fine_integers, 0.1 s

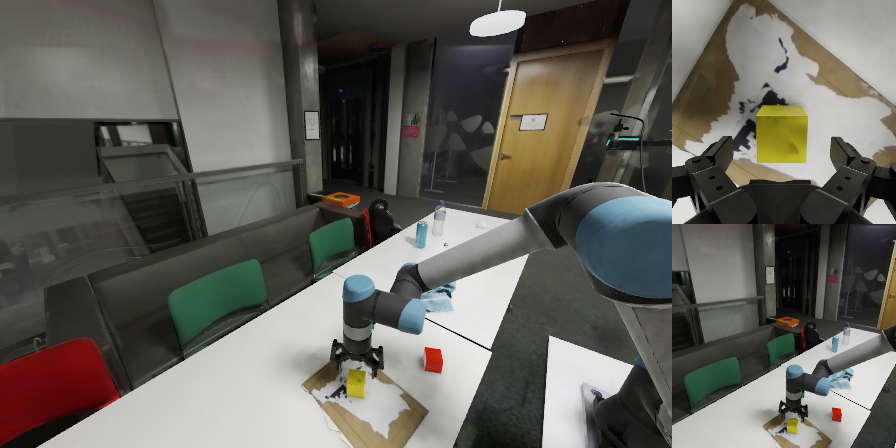R 580 289 74, 0 -1 -100, -88 -48 0, 85. Camera 289 706 720, 61 -71 -36, -76 -65 -2
58032,28898,7404,26996,-15988,87,8489

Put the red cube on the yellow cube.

56962,25416,7380,26986,-15984,64,8500
